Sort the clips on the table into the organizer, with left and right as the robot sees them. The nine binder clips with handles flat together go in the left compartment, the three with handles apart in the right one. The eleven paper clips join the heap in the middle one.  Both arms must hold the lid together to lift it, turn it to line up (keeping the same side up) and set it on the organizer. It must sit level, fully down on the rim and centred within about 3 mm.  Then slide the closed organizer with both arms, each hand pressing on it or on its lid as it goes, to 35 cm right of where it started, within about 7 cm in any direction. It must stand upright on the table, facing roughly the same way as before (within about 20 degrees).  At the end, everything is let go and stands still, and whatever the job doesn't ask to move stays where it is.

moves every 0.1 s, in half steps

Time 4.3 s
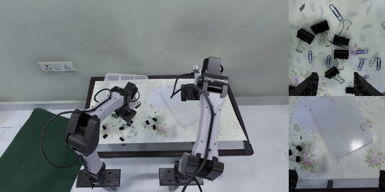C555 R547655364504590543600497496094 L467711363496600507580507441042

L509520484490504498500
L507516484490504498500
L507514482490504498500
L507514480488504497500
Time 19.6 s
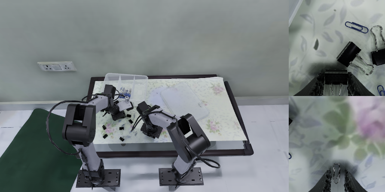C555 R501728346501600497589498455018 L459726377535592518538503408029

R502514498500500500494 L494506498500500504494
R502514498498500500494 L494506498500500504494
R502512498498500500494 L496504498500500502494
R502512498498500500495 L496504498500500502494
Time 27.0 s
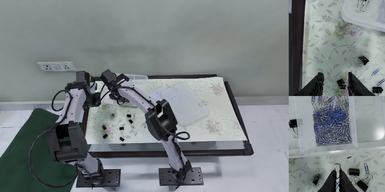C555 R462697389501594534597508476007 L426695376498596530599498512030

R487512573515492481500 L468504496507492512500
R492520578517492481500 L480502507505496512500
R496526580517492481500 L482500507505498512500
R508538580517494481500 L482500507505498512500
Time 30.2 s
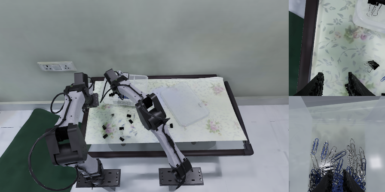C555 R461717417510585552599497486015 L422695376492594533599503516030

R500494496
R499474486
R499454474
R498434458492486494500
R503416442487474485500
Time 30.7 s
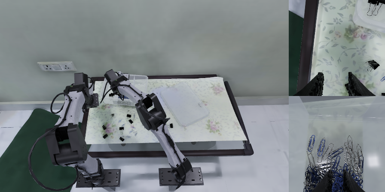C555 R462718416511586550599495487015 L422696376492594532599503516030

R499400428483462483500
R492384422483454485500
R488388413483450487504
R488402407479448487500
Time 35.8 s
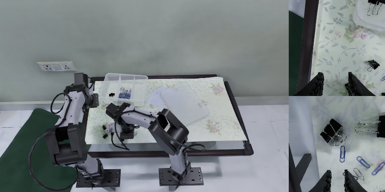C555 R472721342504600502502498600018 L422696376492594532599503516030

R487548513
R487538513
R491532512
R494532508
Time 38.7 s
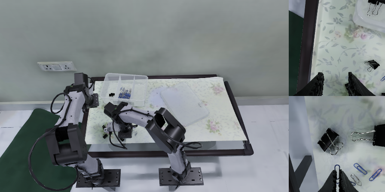C555 R469720343504600501503499600006 L422696376492594532599503516030

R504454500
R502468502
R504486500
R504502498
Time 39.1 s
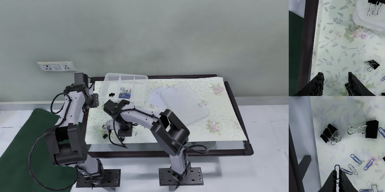C555 R469715343502600503503497600006 L422696376492594532599503516030

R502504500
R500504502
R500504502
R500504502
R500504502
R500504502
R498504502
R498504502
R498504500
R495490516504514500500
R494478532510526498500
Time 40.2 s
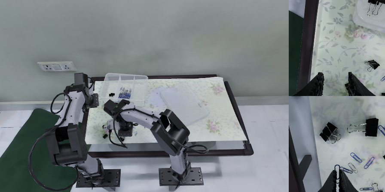C555 R469714344502600504506496600006 L422696376492594532599503516030

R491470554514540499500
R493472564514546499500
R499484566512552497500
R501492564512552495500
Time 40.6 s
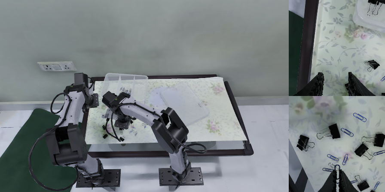C555 R467708355501599513528487595006 L422696376492594532599503516030

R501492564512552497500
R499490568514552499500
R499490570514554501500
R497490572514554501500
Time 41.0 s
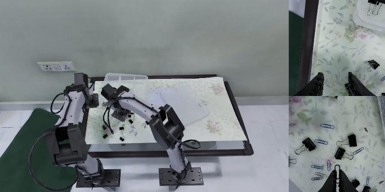C555 R465705364503598520549482585006 L422696376492594532599503516030

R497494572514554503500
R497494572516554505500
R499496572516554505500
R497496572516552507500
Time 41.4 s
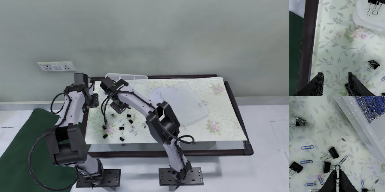C555 R464702376504596527570478568006 L422696376492594532599503516030

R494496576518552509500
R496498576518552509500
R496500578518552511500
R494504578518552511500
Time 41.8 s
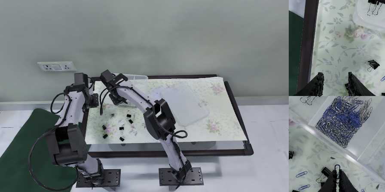C555 R462699389505594535588479544006 L422696376492594532599503516030

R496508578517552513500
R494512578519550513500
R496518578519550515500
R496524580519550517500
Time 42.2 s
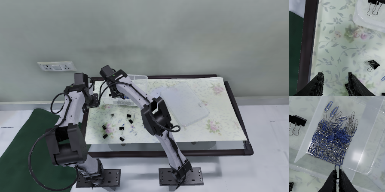C555 R461699398507591540596482523006 L422696376492594532599503516030

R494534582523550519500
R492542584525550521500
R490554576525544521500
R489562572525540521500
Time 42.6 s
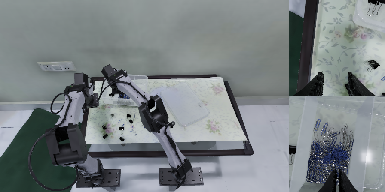C555 R462705409510589545600491497006 L422696376492594532599503516030

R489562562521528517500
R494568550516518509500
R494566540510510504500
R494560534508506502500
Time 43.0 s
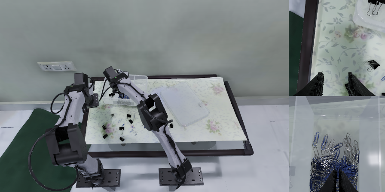C555 R461711414509587549599497488006 L422696376492594532599503516030

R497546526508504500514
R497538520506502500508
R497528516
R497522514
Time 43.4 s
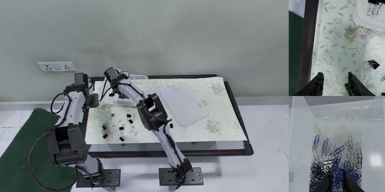C555 R461713415508586550599498487014 L422696376492594532599503516030

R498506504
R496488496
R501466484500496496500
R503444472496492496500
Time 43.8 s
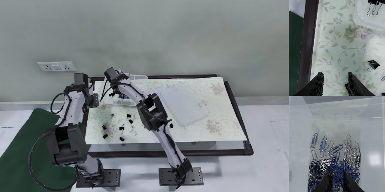C555 R462713414510587548599496487014 L422696376492594532599503516030

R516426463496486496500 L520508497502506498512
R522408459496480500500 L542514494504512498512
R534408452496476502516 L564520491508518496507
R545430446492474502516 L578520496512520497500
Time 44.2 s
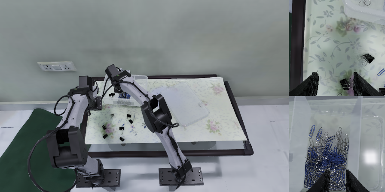C555 R466703408508588546600495494025 L428699373494594532600503509041

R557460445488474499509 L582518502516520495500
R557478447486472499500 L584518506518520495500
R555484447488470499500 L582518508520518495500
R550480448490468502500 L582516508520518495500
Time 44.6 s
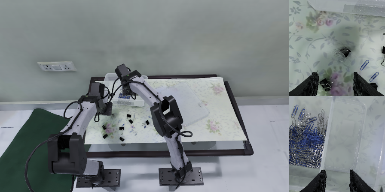C555 R477700401506592540600492502029 L439703370499593537600502497041

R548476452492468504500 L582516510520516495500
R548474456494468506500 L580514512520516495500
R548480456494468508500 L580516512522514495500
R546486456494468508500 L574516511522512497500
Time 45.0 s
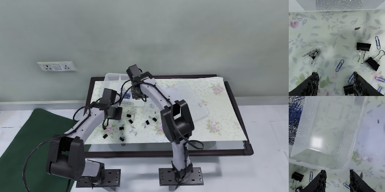C555 R489698392502594533599493514029 L454708368507591542599501483041

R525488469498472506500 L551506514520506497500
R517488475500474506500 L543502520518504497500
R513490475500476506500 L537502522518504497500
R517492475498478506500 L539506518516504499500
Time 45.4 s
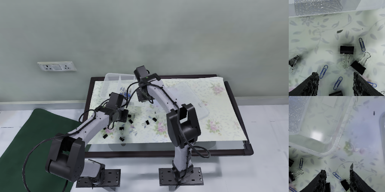C555 R495698388499595530597494522029 L461710368510588547597501477041

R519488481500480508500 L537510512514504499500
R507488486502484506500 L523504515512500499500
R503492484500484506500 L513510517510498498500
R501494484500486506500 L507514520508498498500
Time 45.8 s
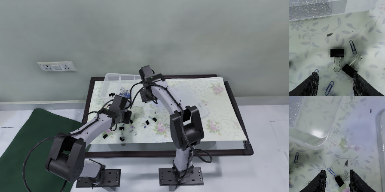C555 R499697387497595530596495526029 L465711368512586550597502475041

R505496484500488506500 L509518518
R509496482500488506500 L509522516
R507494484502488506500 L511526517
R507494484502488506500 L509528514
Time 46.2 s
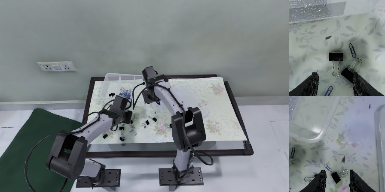C555 R501698385496596528596495528029 L466713369512585551597501474041

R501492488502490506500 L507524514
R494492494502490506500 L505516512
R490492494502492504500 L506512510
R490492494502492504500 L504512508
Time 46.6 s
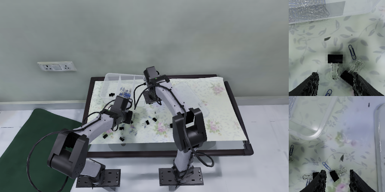C555 R502698385496596528596496529029 L466714369512585551597501474041

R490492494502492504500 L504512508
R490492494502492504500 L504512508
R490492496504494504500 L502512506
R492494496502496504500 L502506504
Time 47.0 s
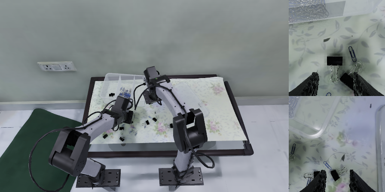C555 R502697384495596528595496531029 L467716370512585551597502475041

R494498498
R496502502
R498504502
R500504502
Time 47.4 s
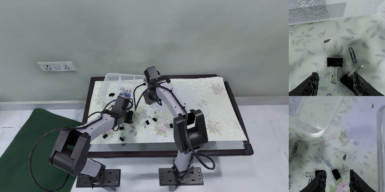C555 R502697384493596528595498532029 L467716370512585552597502476041

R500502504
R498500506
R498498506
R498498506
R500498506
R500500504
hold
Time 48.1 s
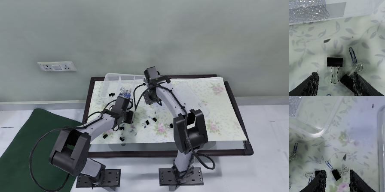C555 R501697384493596528595498532029 L467716370512585552597502476041

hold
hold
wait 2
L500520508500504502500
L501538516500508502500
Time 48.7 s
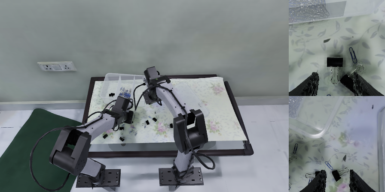C555 R501697384493596529595498532029 L467717371511585551597502475041

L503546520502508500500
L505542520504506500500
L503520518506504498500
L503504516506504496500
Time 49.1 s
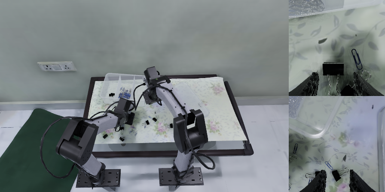C555 R501697384493596529595498532029 L467724372511586550596503473041

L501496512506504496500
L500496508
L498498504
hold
